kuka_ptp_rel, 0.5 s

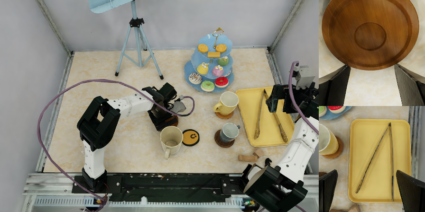R joints -39 60 63 -47 -35 -29, 270 -413 232, 81 8 -58, 9 -100 0, 89. L joints -43 111 77 -45 5 22, 273 56 15, 8 -20 -98, -91 -42 1, 68. Camera -160 12 950, 49 4 -87, 1 -100 -4

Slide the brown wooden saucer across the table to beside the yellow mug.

R: GRIP(89.6)
L: PTP_REL {A1 -2.64, A2 12.56, A3 19.41, A4 -6.78, A5 0.13, A6 0.87}
L: GRIP(67.5)
